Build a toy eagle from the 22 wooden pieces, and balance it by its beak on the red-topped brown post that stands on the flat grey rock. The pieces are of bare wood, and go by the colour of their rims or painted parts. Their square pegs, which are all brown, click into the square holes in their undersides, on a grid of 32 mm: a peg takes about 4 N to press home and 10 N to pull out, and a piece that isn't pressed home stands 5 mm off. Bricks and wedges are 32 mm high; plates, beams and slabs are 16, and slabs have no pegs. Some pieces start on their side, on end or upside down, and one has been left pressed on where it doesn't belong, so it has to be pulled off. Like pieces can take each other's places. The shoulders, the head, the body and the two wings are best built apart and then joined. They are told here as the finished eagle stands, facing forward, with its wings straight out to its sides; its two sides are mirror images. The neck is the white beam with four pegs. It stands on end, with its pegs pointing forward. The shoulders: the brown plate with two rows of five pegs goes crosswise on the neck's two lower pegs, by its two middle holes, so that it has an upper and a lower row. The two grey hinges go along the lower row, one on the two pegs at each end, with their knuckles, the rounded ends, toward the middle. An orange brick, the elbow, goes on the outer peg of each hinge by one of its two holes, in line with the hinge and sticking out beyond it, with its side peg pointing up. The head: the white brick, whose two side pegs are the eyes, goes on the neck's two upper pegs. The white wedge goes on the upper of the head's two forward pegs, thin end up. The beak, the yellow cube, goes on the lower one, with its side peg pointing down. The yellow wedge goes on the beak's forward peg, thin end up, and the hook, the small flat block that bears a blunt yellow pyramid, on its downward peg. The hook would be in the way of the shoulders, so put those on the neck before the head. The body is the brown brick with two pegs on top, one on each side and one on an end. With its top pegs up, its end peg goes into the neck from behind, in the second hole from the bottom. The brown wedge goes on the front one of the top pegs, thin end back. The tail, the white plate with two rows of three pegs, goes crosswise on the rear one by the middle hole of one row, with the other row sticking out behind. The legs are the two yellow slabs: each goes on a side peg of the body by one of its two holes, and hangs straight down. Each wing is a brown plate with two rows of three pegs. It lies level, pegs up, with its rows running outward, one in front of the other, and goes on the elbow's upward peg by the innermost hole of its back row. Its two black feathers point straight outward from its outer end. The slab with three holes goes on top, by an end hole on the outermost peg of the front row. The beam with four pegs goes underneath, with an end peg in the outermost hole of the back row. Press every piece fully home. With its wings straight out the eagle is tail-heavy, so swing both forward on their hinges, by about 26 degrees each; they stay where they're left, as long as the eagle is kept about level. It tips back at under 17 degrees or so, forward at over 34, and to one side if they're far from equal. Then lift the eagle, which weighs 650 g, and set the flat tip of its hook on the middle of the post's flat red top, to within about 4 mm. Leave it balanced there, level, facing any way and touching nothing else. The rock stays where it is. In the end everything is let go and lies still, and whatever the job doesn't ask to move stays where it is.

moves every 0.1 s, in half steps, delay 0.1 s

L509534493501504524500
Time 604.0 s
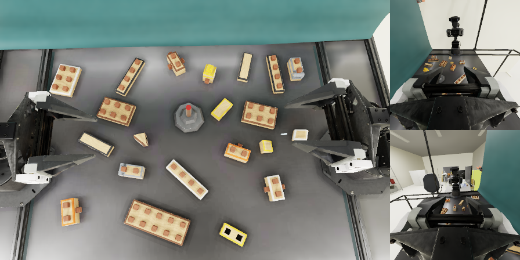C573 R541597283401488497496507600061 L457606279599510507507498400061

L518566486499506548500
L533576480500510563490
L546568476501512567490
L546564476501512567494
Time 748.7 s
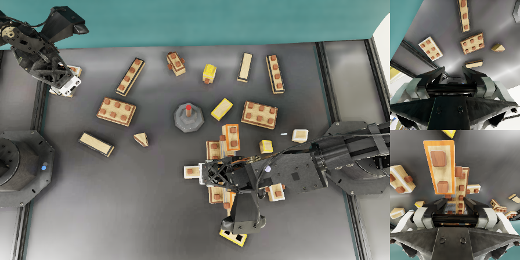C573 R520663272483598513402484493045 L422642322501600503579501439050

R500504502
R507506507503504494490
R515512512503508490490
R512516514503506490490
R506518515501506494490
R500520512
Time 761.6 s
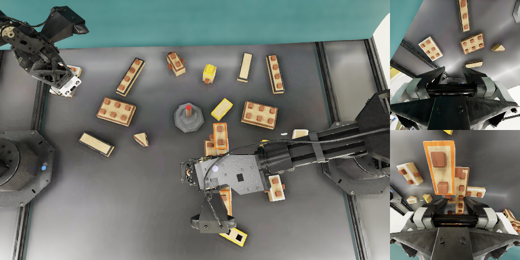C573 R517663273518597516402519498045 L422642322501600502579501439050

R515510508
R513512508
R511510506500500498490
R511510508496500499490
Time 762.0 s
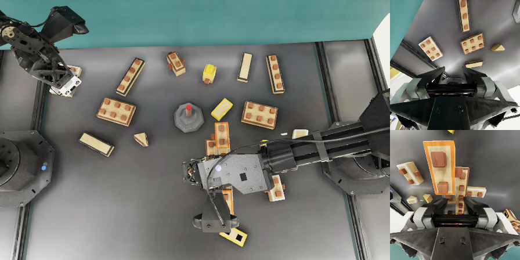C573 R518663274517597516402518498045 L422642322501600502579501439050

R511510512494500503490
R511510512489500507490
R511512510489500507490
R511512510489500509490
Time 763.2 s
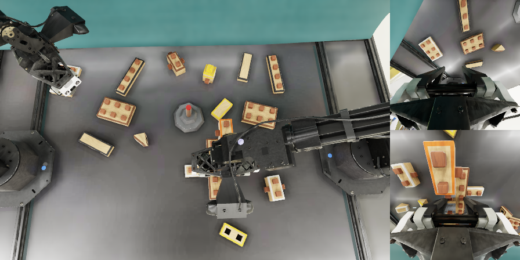C573 R519664275502600499400502495045 L422642322501600502579501439050

R504510501
R504508501
R504508501
R500500500500500500490
R500500500
R502502498
hold
hold
hold
R502504498
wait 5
R502506500
R502508500
R504514501
R504516501501500496490
R506522501501500494490
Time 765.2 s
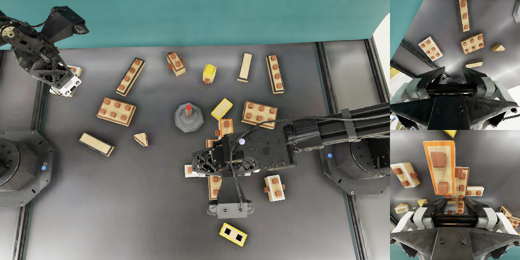C573 R519664275501600499400501495045 L422642322501600502579501439050

R508524499501500494490
R510526499501500496490
R510524501500500500490
R510526503496500501490
R500500500500500500490
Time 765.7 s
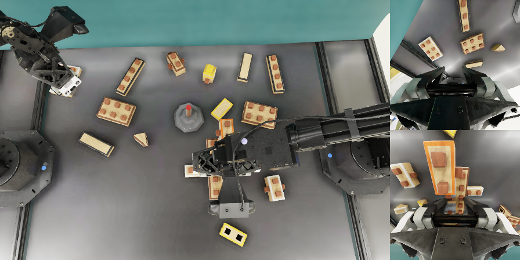C573 R519664275498600498400498495045 L422642322501600502579501439050

R500500500500500500490
R502506502
R500506502
R500504502
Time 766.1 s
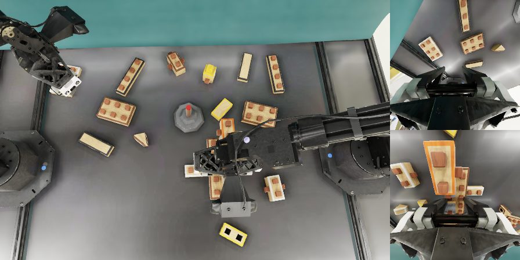C573 R520664275498600498400498495045 L422642322501600502579501439050

R502502500
R500496500
R498490502
R498484500
R496482501
R492476499
R490474499
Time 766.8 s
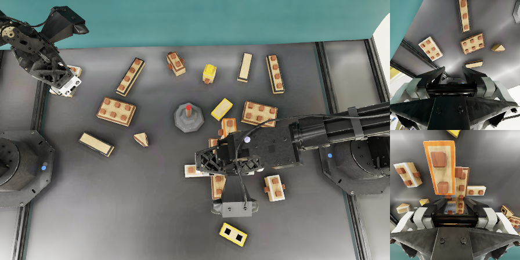C573 R521663275501600499400501495045 L422642322501600502579501439050

R486470500
R486476498
R488474498
R488472498
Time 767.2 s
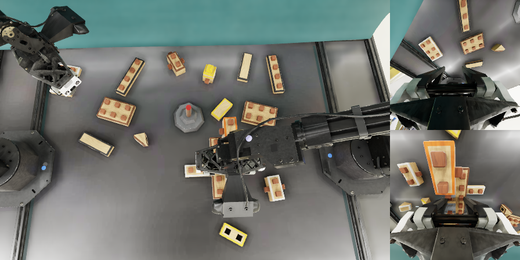C573 R521661275501600499400501495045 L422642322501600502579501439050

R488470500
R488470500
R486472500
R486476498
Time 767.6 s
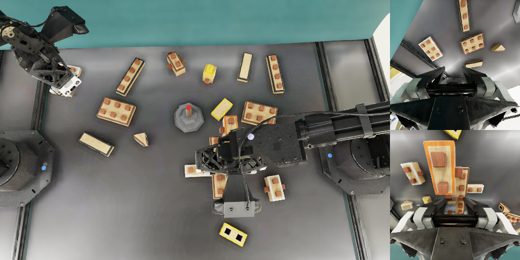C573 R521658275501600498400501495045 L422642322501600502579501439050

R488482498
R488484500
R488484500
R486488498
R488486500
R488486500
R486486498
R488486500
R488486498
R486484498
R488486498
R488486498
R488486498
R488486500
R488486500
R488488498
R490486501
R488486500
R488486498
R488486500
R488486498
R488486498
R488486500
R488486498
R479488491499514504490
R470488482499528504490
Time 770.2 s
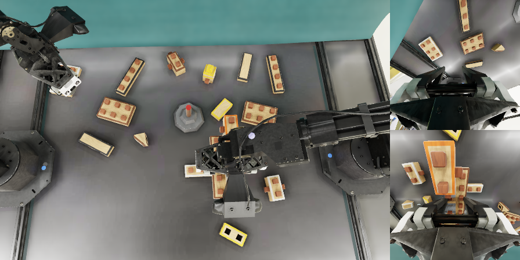C573 R521657275500600498400500497045 L422642322501600502579501439050

R456490468498550502490
R452498451498562498490
R450502441498566498490
R448502438498568500490
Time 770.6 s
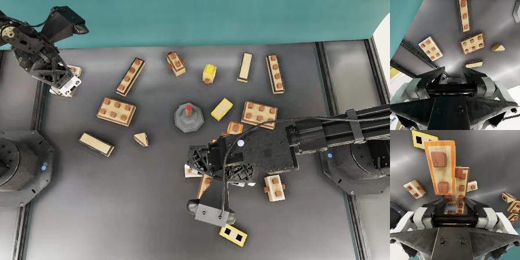C573 R515656271500600498405501530045 L422642322501600502579501439050

R452502437498570500490
R452502437498570500490
R454504435498570498490
R459504432498568498490
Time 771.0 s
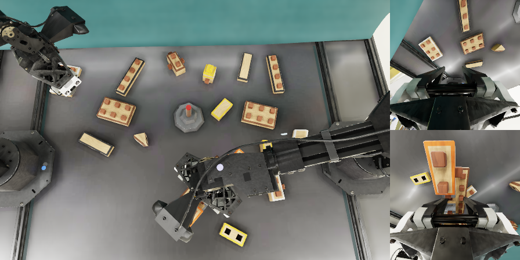C573 R509658261502600498429503570045 L422642322501600502579501439050

R462506436500566500490
R464508437500562500490
R465522459500540500490
R467536477500520502490
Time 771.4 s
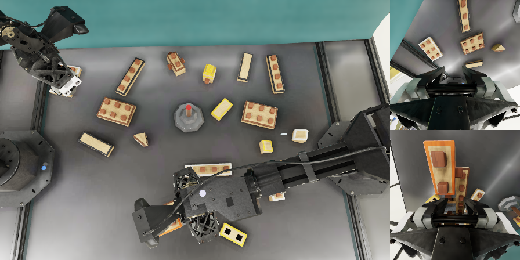C573 R503662250504600498466503594045 L422642322501600502579501439050

R473536494499508504490
R477532503499504506490
R481524507
R485522510
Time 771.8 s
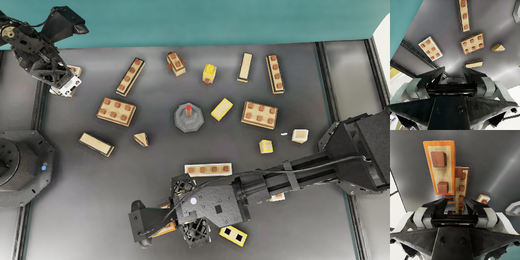C573 R501668249503600498468503595045 L422642322501600502579501439050

R491516509
R490512511
R493506505
R493504507
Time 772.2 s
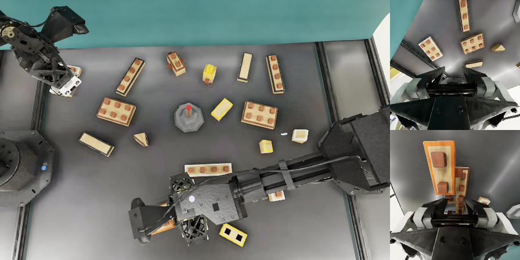C573 R500670250502600497469503595045 L422642322501600502579501439050

R493502505
R495504503
R495502505
R495502505
R495504505
R495502505
R497504506
R495502503
R495502505
R495502503
R495504505
R495502505
R497504506
R497504506
R495502503
R495502505
R495502505
R495502505
R495502505
R495500503
R495504507
R495500505
R495502505
R493502507
R495500505
R495500503
R495502505
R495502505500500500514
R495502505500500500512
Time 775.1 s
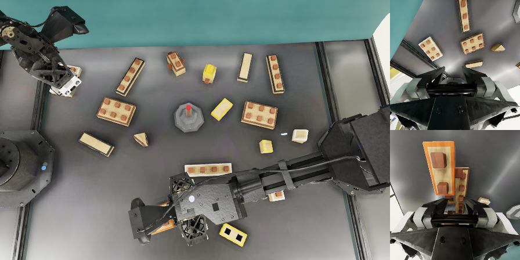C573 R500670250502600497469503595045 L422642322501600503579501439050

R495500505500500500510
R496498499
hold
R496498499
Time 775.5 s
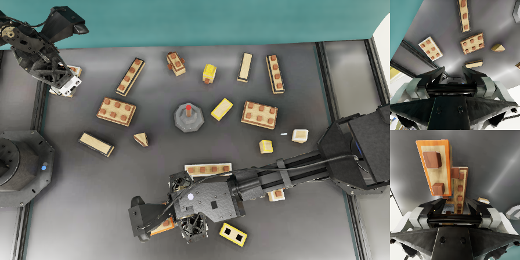C573 R500671251503600497469503595055 L422642322501600503579501439050

R496462499
R496432501
R505410539499518504495
R514394577501534508495
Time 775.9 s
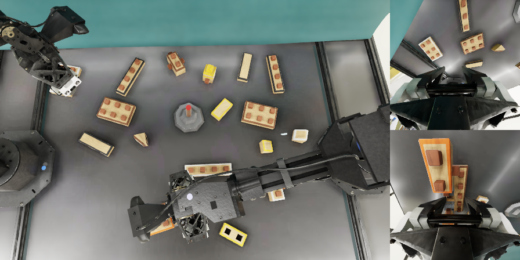C573 R501668252505600498469503595055 L422642322501600503579501439050

R522428602503544506500
R530464607503544505500
R521514571502528502500
R503540535499512504500
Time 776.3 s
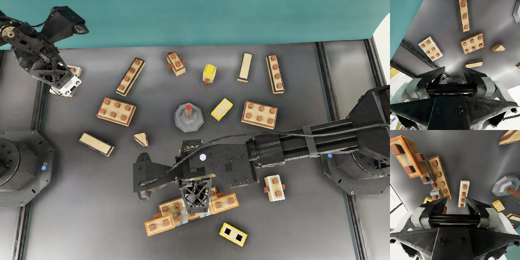C573 R504658268502600499492501600051 L422642322501600503579501439050

R496544516
R499542508
R501538508
R501530510
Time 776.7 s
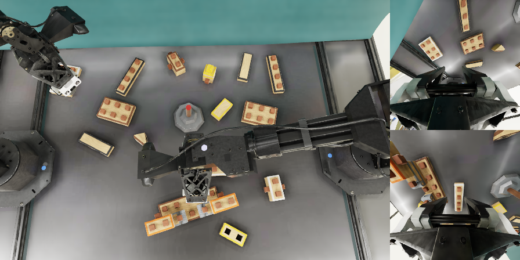C573 R503664272500600499496501600051 L422642322501600502579501439050

R503524506
R504518503
R504512501
R502508500
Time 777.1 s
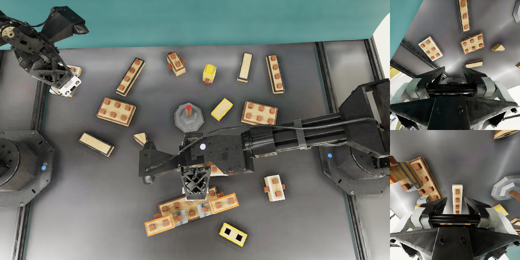C573 R503668273500600499496501600051 L422642322501600502579501439050

R504506501
R502504500
R502504500
R502504500
R502504498
R504504501
R502504500
R502504498
R504504499
R502504502
hold
R502504498
R502504500
R504504499
R504504501
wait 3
R505518505
R509530511502498498500
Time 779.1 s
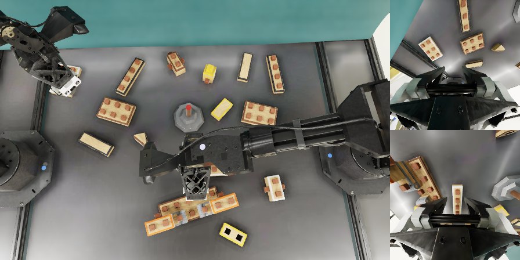C573 R503668273500600499496501600051 L422642322501600502579501439050

R507534511
R503530508
R501522504
R501520504
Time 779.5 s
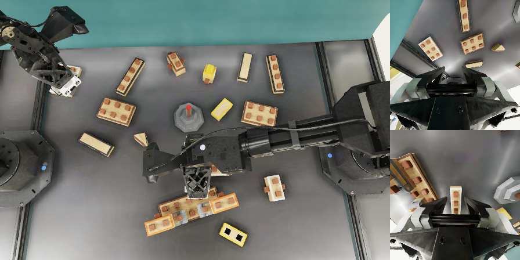C573 R504673274501600499495501600051 L422642322501600502579501439050

R502514502
R502510502
R502504502
hold
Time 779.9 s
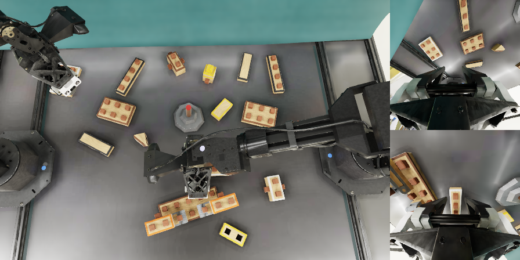C573 R504676274501600499495501600051 L422642322501600502579501439050

R500502502500500500460
R500500502500500500460
R500502502500500500463
R502500502500500500471
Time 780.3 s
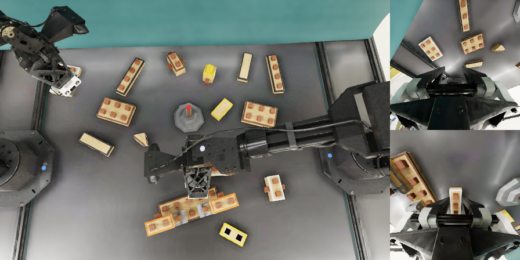C573 R504676274501600499495501600031 L422642322501600502579501439050

R502502502502500498471
R502504500500500498471
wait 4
R502504502
hold
R503474506500510500490
R503444508500518500490
R508432517502544502490
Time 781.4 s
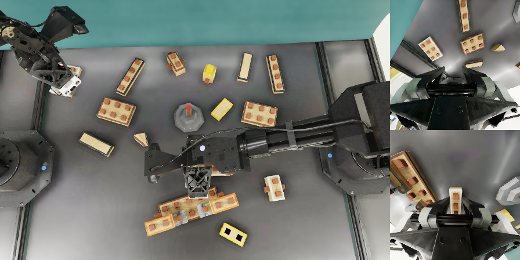C573 R506675275504600500499501600030 L422642322501600502579501439050

R505426523501564506490
R507438525501576508490
R512458528501578506490
R519470527501578504490
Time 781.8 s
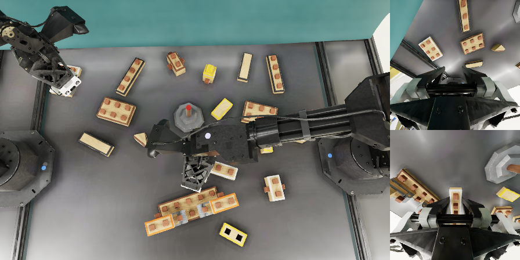C573 R508666279502600500543499590030 L422642322501600502579501439050

R521476525499578504490
R519478525501578506490
R521482525501578504490
R519480525501578504490
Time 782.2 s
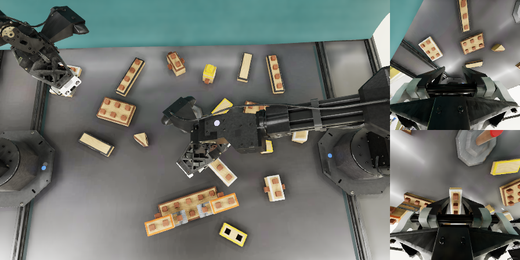C573 R512665284502600500581498558030 L422642322501600502579501439050

R519480525501576504490
R521484525501578504490
R521488523501578504490
R519490521501572504490
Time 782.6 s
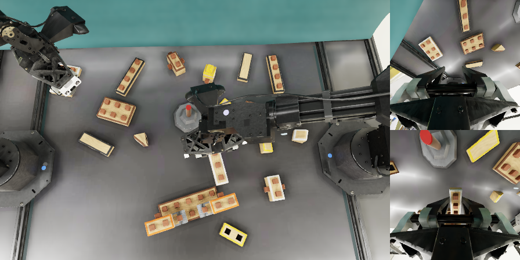C573 R515664287502600499598498518030 L422642322501600502579501439050

R518494519501566504490
R512516518501544504490
R509542519499526504490
R506546517500510502490
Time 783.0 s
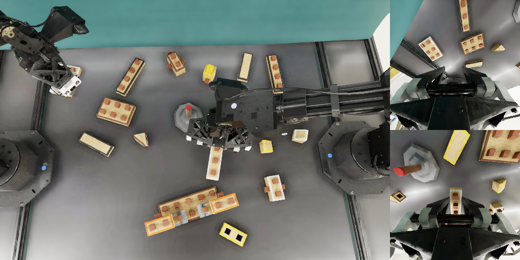C573 R518666291501600499598499483030 L422642322501600502579501439050

R504548515
R503536510
R503528508
R503520505
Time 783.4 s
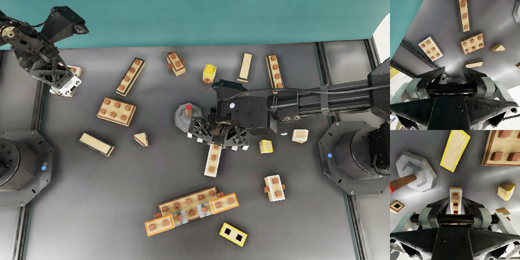C573 R518673293500600499598500479030 L422642322501600502579501439050

R503516505
R504512503
R502504502
R504502501
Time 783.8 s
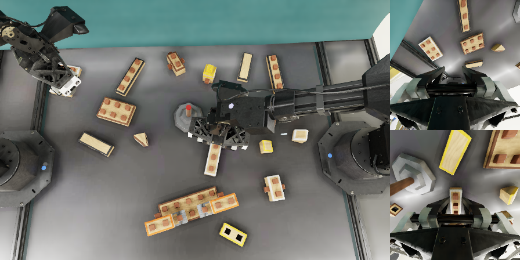C573 R518675294500600499598500479030 L422642322501600502579501439050

R504502499
R504504501
hold
R504502501
R504502501
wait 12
R498500500502500500521
R502502498500500500521
R498500500500500500518
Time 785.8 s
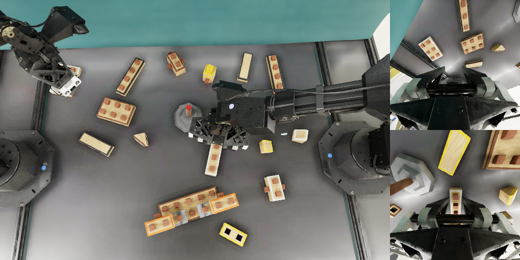C573 R519676294501600499598499479040 L422642322501600502579501439050

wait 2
R496500497
R496500497
R496468497
R496438497
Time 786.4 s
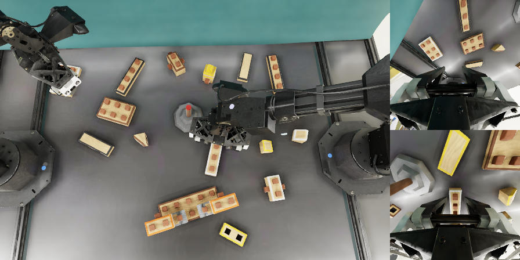C573 R519676294502600499598498479050 L422642322501600502579501439050

R481406479499474504500
R465388463501446506500
R455408445499428506511
R453438431499420506511
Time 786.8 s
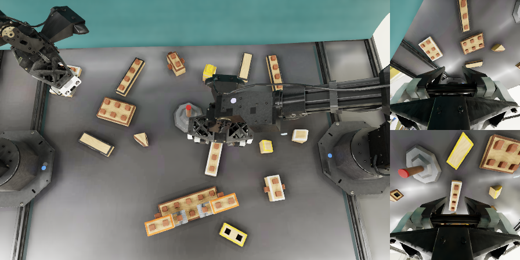C573 R518663292503600500600497499053 L422642322501600502579501439050

R455456427499418506506
R459468430499418506500
R462474426497418504500
R462474426499418504500
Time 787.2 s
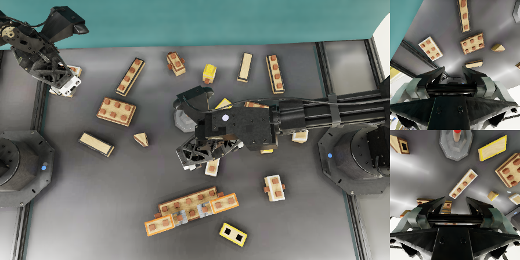C573 R511657280502600500584499555060 L422642322501600502579501439050

R464472422499418504500
R467472419499418504500
R471474417497418504500
R473474418497418504500
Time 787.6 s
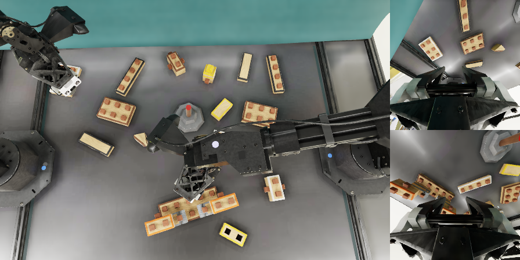C573 R508654269502600500551499586060 L422642322501600502579501439050

R477474416497418504500
R479474414498420502500
R483478415497422504500
R485482417497426504500
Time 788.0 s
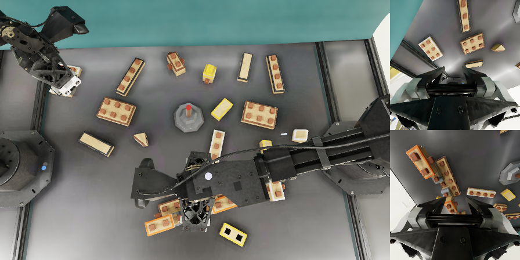C573 R505652257503600500501500600060 L422642322501600502579501439050

R480512439497446506500
R477534459497466506500
R476542483497486506500
R480540495497494504500
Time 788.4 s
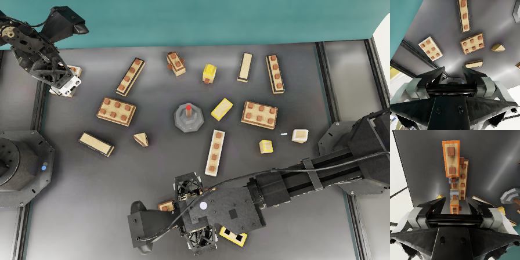C573 R503656248502600500471501596060 L422642322501600502579501439050

R488528502
R491526505
R492516503
R494510501
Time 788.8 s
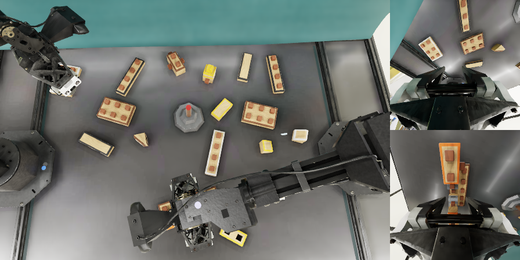C573 R502663249502600500469501595060 L422642322501600502579501439050

R494502497
R494496497
R495494495
R494494497
